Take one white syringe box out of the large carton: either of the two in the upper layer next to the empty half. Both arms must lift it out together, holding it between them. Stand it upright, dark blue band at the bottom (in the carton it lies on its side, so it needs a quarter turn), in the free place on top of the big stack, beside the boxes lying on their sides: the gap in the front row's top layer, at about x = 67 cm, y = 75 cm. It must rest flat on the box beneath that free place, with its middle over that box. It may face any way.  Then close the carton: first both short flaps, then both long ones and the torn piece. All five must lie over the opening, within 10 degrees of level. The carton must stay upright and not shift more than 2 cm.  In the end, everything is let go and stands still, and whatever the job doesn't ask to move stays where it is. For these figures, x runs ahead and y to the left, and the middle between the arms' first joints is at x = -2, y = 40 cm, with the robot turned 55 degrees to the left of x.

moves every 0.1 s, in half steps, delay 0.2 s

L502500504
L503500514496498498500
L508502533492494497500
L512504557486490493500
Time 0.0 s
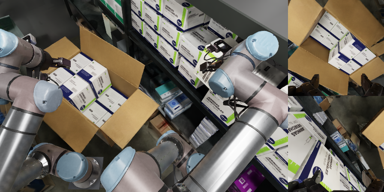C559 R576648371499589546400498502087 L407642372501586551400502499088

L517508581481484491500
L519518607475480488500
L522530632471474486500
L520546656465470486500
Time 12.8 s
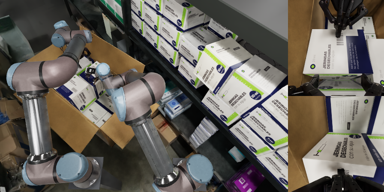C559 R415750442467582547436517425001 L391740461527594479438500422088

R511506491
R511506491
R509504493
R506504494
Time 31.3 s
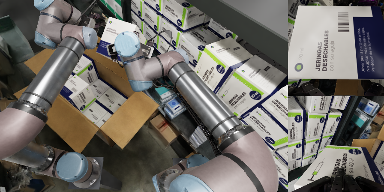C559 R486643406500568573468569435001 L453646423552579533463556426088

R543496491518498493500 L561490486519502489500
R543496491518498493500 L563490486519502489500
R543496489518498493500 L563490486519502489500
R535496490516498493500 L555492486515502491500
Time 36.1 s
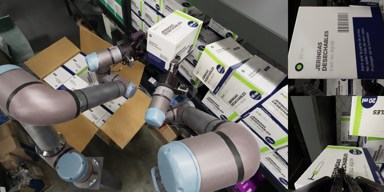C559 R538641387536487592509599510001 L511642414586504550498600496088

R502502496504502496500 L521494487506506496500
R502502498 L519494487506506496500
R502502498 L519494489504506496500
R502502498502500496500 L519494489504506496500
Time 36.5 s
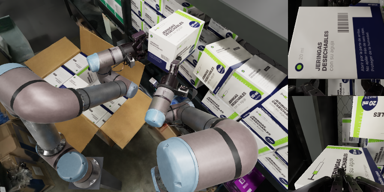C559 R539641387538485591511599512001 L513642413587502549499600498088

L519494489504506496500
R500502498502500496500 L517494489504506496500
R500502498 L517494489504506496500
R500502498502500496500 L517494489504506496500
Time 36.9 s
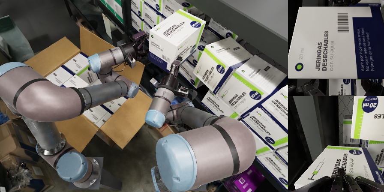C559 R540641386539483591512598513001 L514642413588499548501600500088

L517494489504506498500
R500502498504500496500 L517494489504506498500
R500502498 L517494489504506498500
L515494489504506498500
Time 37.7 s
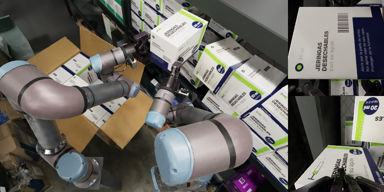C559 R541641385539480590514598516001 L516642413589497546502600503088

R496502504 L509496491
R494502504 L509496491
R494502504 L509496491
R494502502 L509496493
R494500502 L509496493
R494500502 L509496493
R494500502 L509496491
R494500502 L509496491
R503500510 L516496497500502498500
R513500517 L526496504
R520500525496496500500 L533496512498500500500
R526500530496494500500 L539496517
R530500532496494500500 L541498519496498500500
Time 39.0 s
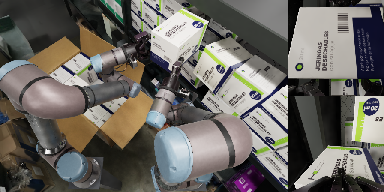C559 R543641386540480590514598516001 L517642413589497546502600503088

R528500530496494500500 L539498517
R528502530 L541498519
R526502530 L541498521500504500500
R526502532498500500500 L543498523
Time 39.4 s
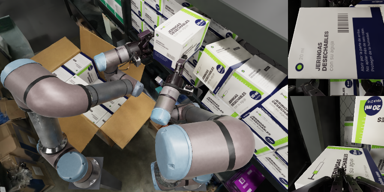C559 R546641389539481590514598515001 L520642416588497548502600502088

R526502532 L544498525500506500500
R526502532 L544498525500508500500
R522502527500502498500 L539498521500508500500
R520502529 L539498521500508498500
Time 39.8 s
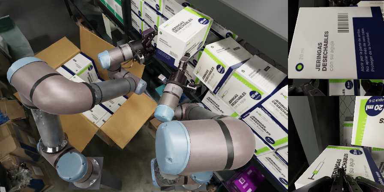C559 R550641393539482590514598514001 L524642420588498547502600502088

R518502529500504498500 L539496523500508498500
R518502531 L538496525500510498500
R520502533500504500500 L540496527500510498500
R520502533500506500500 L540496527502510500500
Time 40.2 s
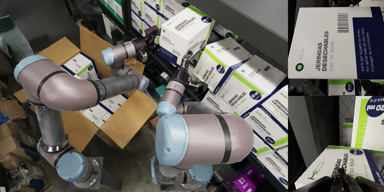C559 R554641396540481590514598514001 L528642423589497546502600501088

R522502533 L540496527502510500500
R522502533500506500500 L540496527502510500500
R522502533 L540496527502510500500
R520502533498506498500 L540498529500512498500
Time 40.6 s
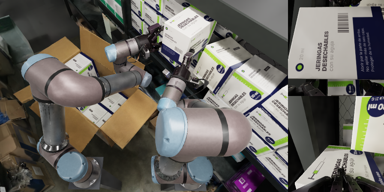C559 R557641399543481588515598514001 L532642428590497543502600501088

R520502535498506498500 L540498529500512498500
R518502535498506498500 L540498529500512498500
R518502535498506500500 L540498529500512498500
R514502529 L535498522500510500500
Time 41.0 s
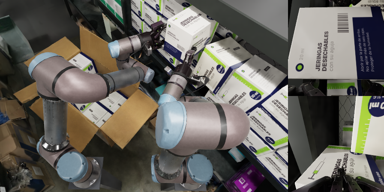C559 R559641402545481587515598514001 L535642432591497541502600502088

R514502529500506500500 L535498522500510500500
R514504531 L535498522500510500500
R516504533500506498500 L536498524500512500500
R518502533500506498500 L536498526502512498500
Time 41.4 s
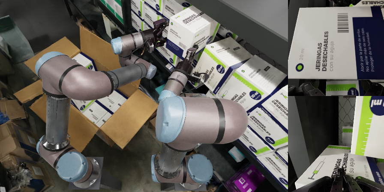C559 R562642406548481586516598513001 L539643436593497537503600501088

R514502529 L533498520502510498500
R514502529500506500500 L533498522502510498500
R514502531500506500500 L535498522500510500500
R516504531500506500500 L536498524500512500500
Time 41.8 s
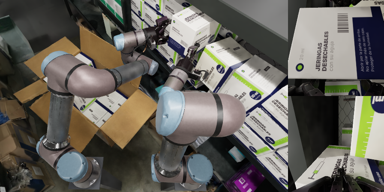C559 R565642410551481584516598513001 L543643440594497534503600502088

R518504533498506500500 L538500527500512500500
R518504535498506498500 L538500527500512500500
R520504535498506498500 L540500527500512498500
R520504535500506498500 L540500527500512498500
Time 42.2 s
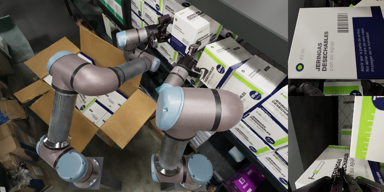C559 R567642413553481582517598512001 L546643444595497531503600501088

R520504535500506500500 L540500527500510498500
R516504531 L533498520500510500500
R516504529500504500500 L533500520502508500500
R516506531498504500500 L535502520502510500500
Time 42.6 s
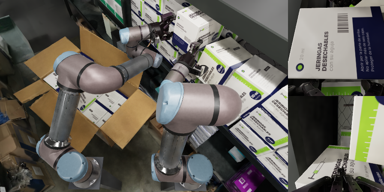C559 R570643416556480581517598512001 L550644448596496528503600501088

R516508529 L533502518502508500500
R513512523 L529508512500508500500
R511516519 L526512506
R505520514 L520516499
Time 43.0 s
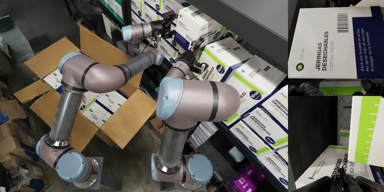C559 R572643420558481579517598511001 L553644452597496526503600501088

R501520510 L514516497
R499518508 L512514495
R498516506 L510512493
R500512500 L504508498
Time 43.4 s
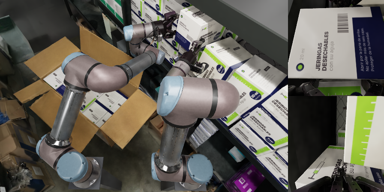C559 R574645421559481579518598511001 L555646454597497525503600501088

R502510494 L500506504
R503506490 L495504510
R505504488 L493502514
R505502488 L493500514
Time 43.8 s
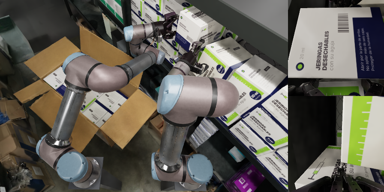C559 R574646421558481579518598511001 L555647454597496524503600501088

R505498490 L493500510
R497498484 L484502505
R488498475 L474500498
R487498477 L476500496
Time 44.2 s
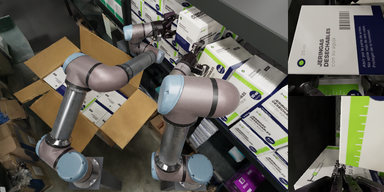C559 R574647420558481579518598510001 L554647455597496523503600501088

R482498473 L470498492500500500474
R480498469 L465494490502500498474
R476496464 L459496489500500498474
R473496460 L455496489
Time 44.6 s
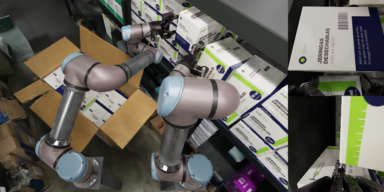C559 R573647418558481579518598510001 L552648455597497523503600501088

R471496458 L453496489500500500489
R471498458 L453496489
R471498458 L453496487
R476498464 L461496489
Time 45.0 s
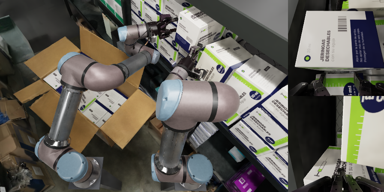C559 R570647414558481579518598510001 L547648454597496523504600501062

R478496467 L463494490500500500460
R480494469 L467492490500500500460
R482492471 L466490492500500500460
R482492473 L468488492
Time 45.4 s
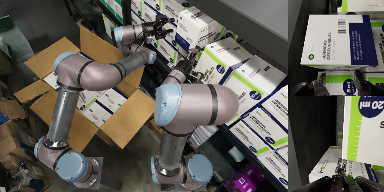C559 R567647409558481579518598510001 L541648453597496523503600501061

R484492475 L470488492502500500460
R484492475 L472490492502500500470
R485492477 L476490492502500500479
R487492479 L478490495500500498479
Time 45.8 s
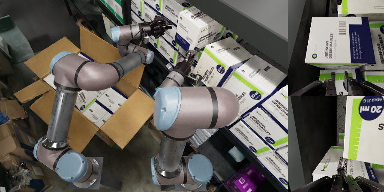C559 R565647406558481579518598510001 L538647452597497524503600501021

R487492481 L480492495500500498493
R489494483 L482492495
R491494483 L482492495
R491496485 L484492495
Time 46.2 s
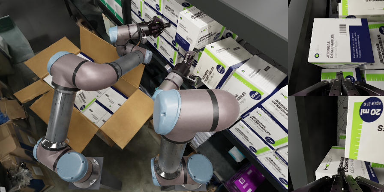C559 R563646404558481579518598511001 L535647451597496524504600502000

R493496488 L486492495
R493496488 L488492495
R493496490 L488494497
R495496490 L490494497
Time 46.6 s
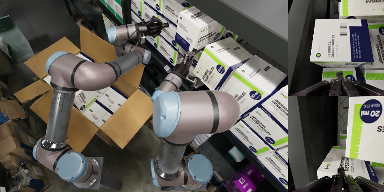C559 R562645403558481579518598511001 L533646451597496524504600501000

R495496490 L490494497
R495496490 L490494497
R495496490 L492494497
R495496490 L492494497
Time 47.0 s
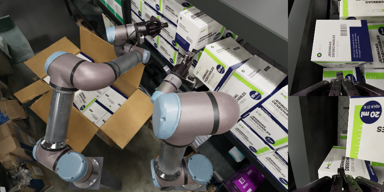C559 R561645402558481579518598511001 L532646451597496524504600501000

R495496492 L492494495
R495498492 L492494495
R495498492 L490494495
R497498492 L490494497
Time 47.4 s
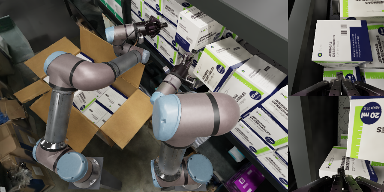C559 R561645401558481579518598511001 L531646450597496524504600501000

R497496492 L492494497
R499496492 L494494498
R498498494 L496494498
R498498496 L498496498
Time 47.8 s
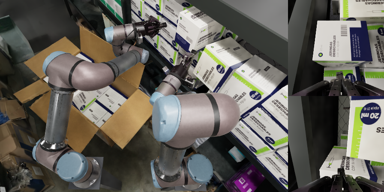C559 R560645400558481579518598511001 L530645450597496524504600501000

L498496498
hold
hold
hold
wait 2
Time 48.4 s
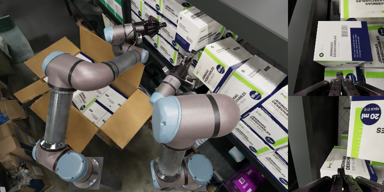C559 R560644400558481579518598511001 L530645450597496524504600501000

hold
L491504509498498502500
L466518536492494503500
L423536575484486507500
L368560622471478510500
L305590664459468513500
L331580639463472512500
L277600660453466511500
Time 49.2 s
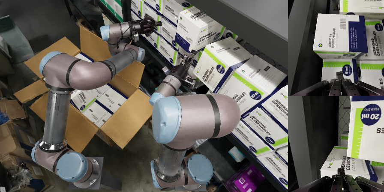C559 R560644400558481579518598511001 L522648457596500528502600496000

L328578617465474508500
L263602637453466509500
L313580602464472506500
L232610621450462505500
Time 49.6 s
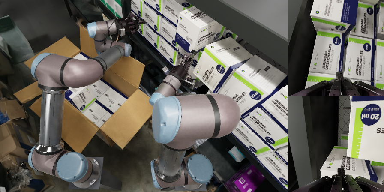C559 R560644400558481579518598511001 L498658475591510540499598479000

L288588590460470503500
L201618603446460500500
L263594575458468499500
L175626573444458496500
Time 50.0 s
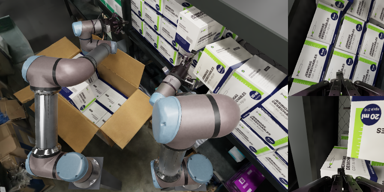C559 R560644400558481579518598511001 L471669489585520549501592462000

L244598550456466497500
L307576534466476498500
L234602523454466493500
L293580513464474494500
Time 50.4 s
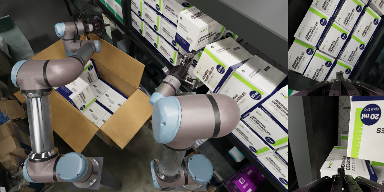C559 R560644400558481579518598511001 L441680497578529556507584446000

L183618498447458487500
L246596492459466489500
L306574489468474492500
L238598463457466485500
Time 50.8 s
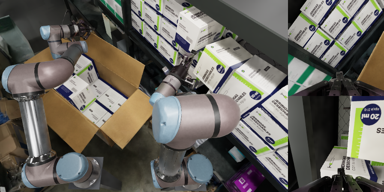C559 R560644400558481579518598511001 L409691499570538560518572433000

L296578467467474488500
L202612431451460479500
L263590441463468484500
L198614400452456475500
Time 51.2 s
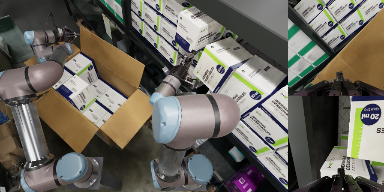C559 R560644400558481579518598511001 L380702496564544563531560426000

L269588417463466482500
L221606378456458473500
L290582402465468480500
L254596366460462473500
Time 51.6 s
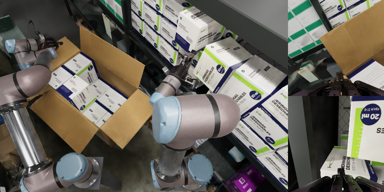C559 R560644400558481579518598511001 L348713487558551564547543423000

L316574394469470478500
L292584362466466474500
L286588344466462470500
L330572371472470474500
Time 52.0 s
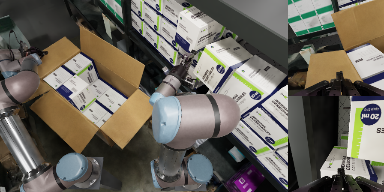C559 R560644400558481579518598511001 L321723473554555564562526426000

L336570365474470474500
L364560379477474476500
L392548399481480481500
L426536429487486487500
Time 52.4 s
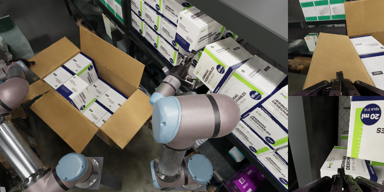C559 R560644400558481579518598511001 L298731457551557564573510433000

L457524455493492491500
L477516476496496496500
L491510489
L496508496
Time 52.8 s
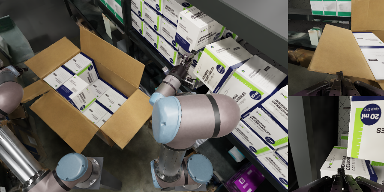C559 R560644400558481579518598511001 L288736447550558564578501438000

L498506498
L500506498
L500504500
hold
